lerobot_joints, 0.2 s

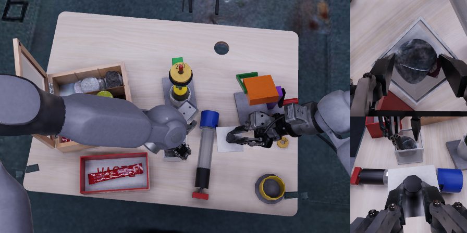R joints -14 32 -30 88 27 -7 -69, 431 -133 133, -9 70 -70, 99 13 0, 22. L joints -38 -76 102 -97 -139 30 -34, 413 15 44, 9 -8 -99, -61 -79 1, 56. Camera 169 -5 1165, 29 3 -96, 9 -100 0
{"right_j1.pos": -14.0, "right_j2.pos": 32.1, "right_j3.pos": -29.6, "right_j4.pos": 88.4, "right_j5.pos": 26.8, "right_j6.pos": -6.8, "right_j7.pos": -68.9, "right_grip.pos": 25, "left_j1.pos": -37.5, "left_j2.pos": -75.5, "left_j3.pos": 101.7, "left_j4.pos": -97.5, "left_j5.pos": -138.7, "left_j6.pos": 29.7, "left_j7.pos": -34.0, "left_grip.pos": 63}

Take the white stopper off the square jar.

{"right_j1.pos": -14.0, "right_j2.pos": 32.1, "right_j3.pos": -29.6, "right_j4.pos": 88.4, "right_j5.pos": 26.8, "right_j6.pos": -6.8, "right_j7.pos": -68.9, "right_grip.pos": 0, "left_j1.pos": -36.8, "left_j2.pos": -75.6, "left_j3.pos": 102.2, "left_j4.pos": -97.2, "left_j5.pos": -138.7, "left_j6.pos": 29.1, "left_j7.pos": -34.5, "left_grip.pos": 17}
